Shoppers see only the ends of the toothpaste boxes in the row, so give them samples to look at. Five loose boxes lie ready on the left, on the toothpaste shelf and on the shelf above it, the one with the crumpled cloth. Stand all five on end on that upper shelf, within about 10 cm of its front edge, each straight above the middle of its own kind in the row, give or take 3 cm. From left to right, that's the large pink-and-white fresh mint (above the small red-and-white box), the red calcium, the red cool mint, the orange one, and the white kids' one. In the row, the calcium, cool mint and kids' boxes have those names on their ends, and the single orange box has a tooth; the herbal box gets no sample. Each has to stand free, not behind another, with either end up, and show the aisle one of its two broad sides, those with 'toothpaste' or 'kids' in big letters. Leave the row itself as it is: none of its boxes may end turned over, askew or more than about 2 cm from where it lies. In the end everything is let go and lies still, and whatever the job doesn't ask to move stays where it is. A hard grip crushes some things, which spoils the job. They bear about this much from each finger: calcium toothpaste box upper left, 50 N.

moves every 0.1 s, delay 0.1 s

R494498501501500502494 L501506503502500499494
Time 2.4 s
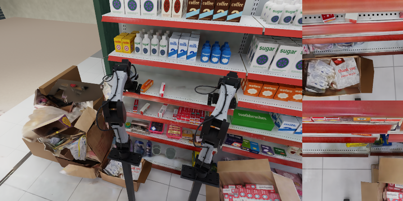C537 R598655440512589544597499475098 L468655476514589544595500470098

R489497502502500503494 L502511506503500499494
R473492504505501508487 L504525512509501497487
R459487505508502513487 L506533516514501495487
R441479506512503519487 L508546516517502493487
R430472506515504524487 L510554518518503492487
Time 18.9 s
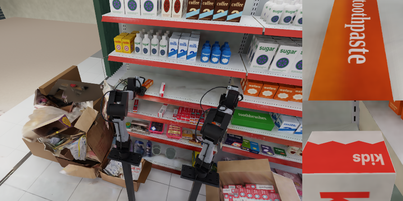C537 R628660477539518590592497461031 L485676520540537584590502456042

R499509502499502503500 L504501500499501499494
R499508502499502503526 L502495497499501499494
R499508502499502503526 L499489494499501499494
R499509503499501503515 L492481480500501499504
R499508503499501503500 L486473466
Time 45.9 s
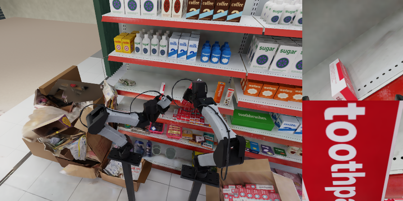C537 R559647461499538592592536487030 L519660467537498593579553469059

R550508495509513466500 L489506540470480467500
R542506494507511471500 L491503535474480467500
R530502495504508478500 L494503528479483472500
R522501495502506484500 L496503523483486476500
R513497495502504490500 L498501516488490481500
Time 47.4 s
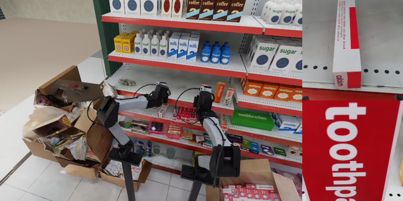C537 R579651460526519595596497474030 L517665485516537592598502482059

L498499501
L498499501
hold
hold
R500498500
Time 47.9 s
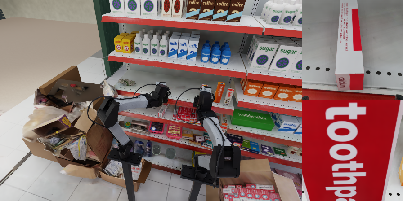C537 R579651460526519595596497474030 L516665486515537592599502483059

R500498500
R500498500
R502498507 L501503506
R503498515 L502506512
R505499531 L505512525
R506498543 L508516535
R507498547 L510520536499503501500
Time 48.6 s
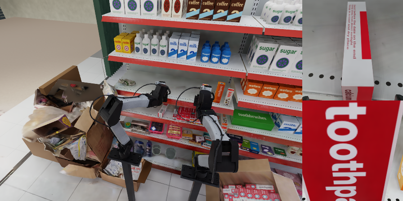C537 R581653466529520594596497471031 L516667492511536593599501487059

R506498545 L512520533499505502500
R504499541501497500500 L512515525500506501494
R503498539502497500500 L511512520500506501494
R503501534502497500500 L510508512500505501487
R503504531501497500500 L509505508500505500489
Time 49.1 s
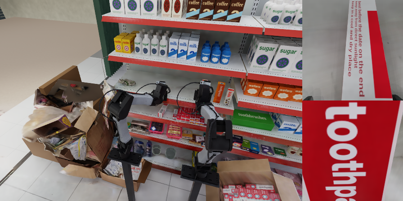C537 R585655483529520593596497471031 L517675505511537592599502488051

R502508524501497500500 L508502504500504500487
R500510519501497500500 L506501502500504500487
R498510512501497500500 L505500501500503500487
R497512508 L504500500501503500487
R497513505 L504500500501502500487
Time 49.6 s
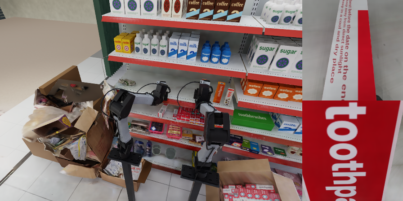C537 R587657489529518594596498471031 L518676506512537592599502486028

R497518504498498500500 L504501500501502501487
R498520504497498500500 L503501500500502501487
R497520503496498500500 L502501499500502501487
R497519503496498500525 L502500499500502500494
R497517502496498500525 L501501499500501500494
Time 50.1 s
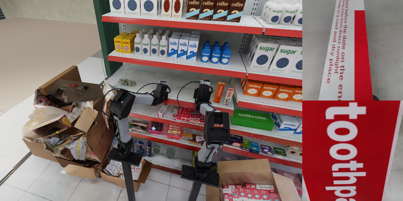C537 R587657490529516594596498471036 L519676506513537592599502485024

R497517502496498501514 L500495496500500500494
R498517502496498501500 L498489493500500500504
R496512495497498501500 L495479476
R495505487 L492471461
R491496469 L494466452503504492500
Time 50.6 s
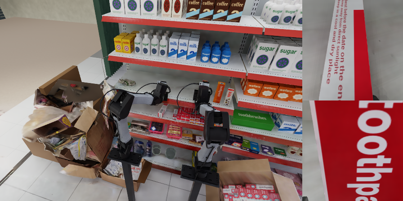C537 R586662490527520594596497473054 L519675503514539591598505482024

R486484454 L496467452506508486500
R482473452503499503500 L499475453505516479500
R478470459502498507500 L507481454505525474500
R471468467496495517500 L514481449505532471500
R463461473492493527500 L518481444504536471500
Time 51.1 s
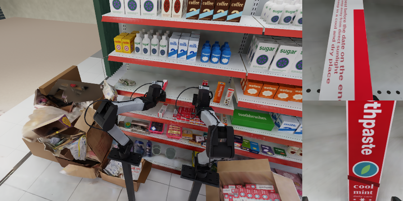C537 R580661473523529593597499477055 L518660485538523590592485464024

R451436476494491535516 L518482443503537471500
R441420474496490541516 L518482442503538472500
R439422473496490543507 L516487445502536476500
R440433474493490543500 L514490448500534479500
R445448477491491539500 L511494456499529484500
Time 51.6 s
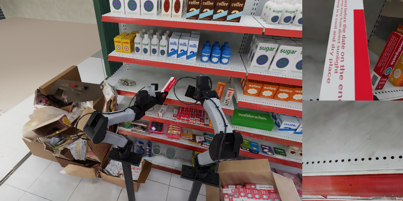C537 R561644461495553585593533484070 L523649466575489565557462428024

R450453479491492535500 L508496463498524487500
R459459481493494529500 L505501473497518492500
R466464482494495525500 L503503480497513495500
R475472485496496519500 L501505487497508497500
R481477488498497514500 L499505491497505498500
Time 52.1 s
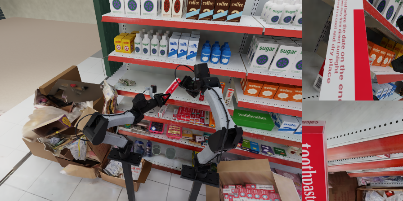C537 R546631455468558575577562484070 L525645456586476545532457416024

R488483491499498509500 L499507494497503499500
R492486493500499506500 L498506495497502499500
R495488494501499504500 L498506496497502499500
R496488494502499503500 L498506496497501500500
R497488494 L498503497
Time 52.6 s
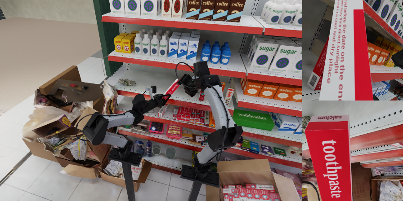C537 R542629454462557573571568483070 L525646455587475543529455416024

R497488494 L499501498
R498490495 L500503499
R499494496 L501504501
R500496497 L500503501
R500498498
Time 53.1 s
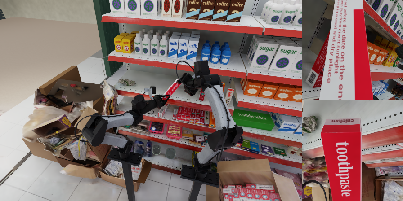C537 R542627453461556573570569485070 L525646454587476543529454416024

R500497498
R500498498
R500498499
R501498499
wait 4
R499499505503503500500
R497498511505505500500
R486513512504504499500
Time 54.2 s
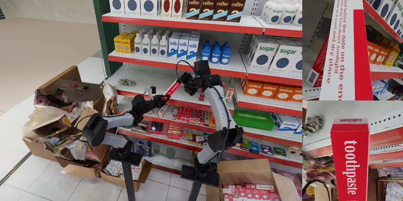C537 R541624453460552575570571488070 L525646454587476543529454416024

R479534513498503497500
R477546514494502496500
R481546517494503495500
R487540517494503495500
R491537516494503495500
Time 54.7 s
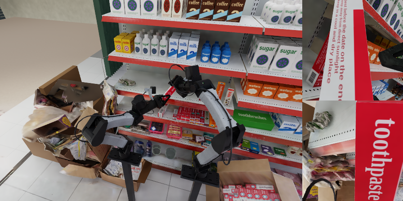C537 R530631456458550576570571493070 L525646454587476543529454416024

R495532515495504496500
R497530513494503496500
R500524511495503496494
R501521510496503496494
R501519508496503497487
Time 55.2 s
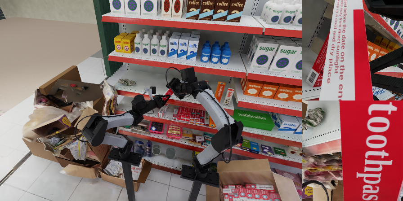C537 R528636458459552575571570491066 L525646454587476543529454416024

R501519508496503497488
R501519508496502497487
R500518507497502497487
R500516506497501497487
R500510504498501498487
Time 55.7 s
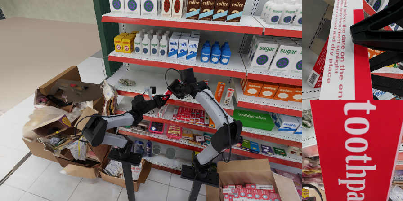C537 R528639459461554574572569488042 L525646454587476544529454416024

R501504502499501499487
R501501500500501499487
R501501500500500500487
R501501500500500500487
R501501500500500500494
